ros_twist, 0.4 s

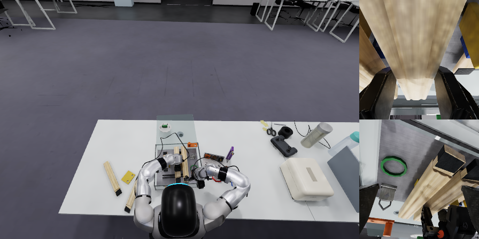R 245 -92 108, 32 14 -94, -39 92 0, 79. L 374 -2 58, 45 1 -89, -3 100 -1, 34. Camera -108 13 1027, 65 -3 -76, -3 -100 2

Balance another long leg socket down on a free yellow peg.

right_twist: {linear: {x: 0.000, y: 0.000, z: 0.000}, angular: {x: 0.00, y: 0.00, z: 0.00}}
right_gripper: {position: 0.080}
left_twist: {linear: {x: 0.006, y: -0.002, z: 0.008}, angular: {x: 0.00, y: -0.02, z: 0.00}}
left_gripper: {position: 0.046}
